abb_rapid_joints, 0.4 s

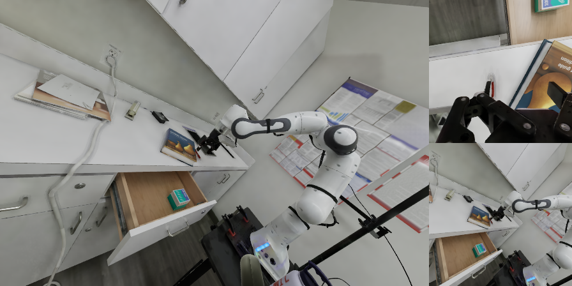R joints -8 14 23 -122 -9 136 31, 558 146 74, 3 0 -100, 18 98 0, 88. Camera 156 789 374, 49 -83 -26, -59 -54 61
MoveAbsJ [-7.9,14.0,23.2,-122.1,-9.4,136.4,31.0], vmax, fine, tool0;
g_MoveTo 87.9;

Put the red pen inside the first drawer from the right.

MoveAbsJ [-9.7,19.4,21.2,-113.3,-9.8,131.1,26.0], vmax, fine, tool0;
g_MoveTo 88.0;
